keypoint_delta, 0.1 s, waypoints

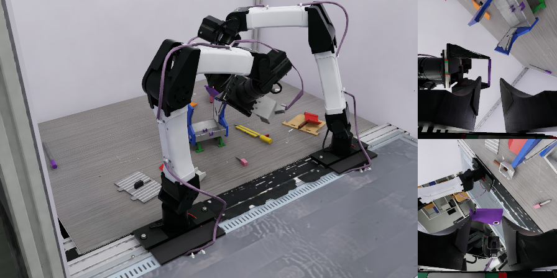R 17 519 1184, -46 60 -65, 37 80 47, 52. L 42 515 1147, -32 58 75, -44 61 -66, 34. Camera 745, 0 50 86, 100 0 0

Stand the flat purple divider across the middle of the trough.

R499499500517534519487469481 L503501502502503499506496504
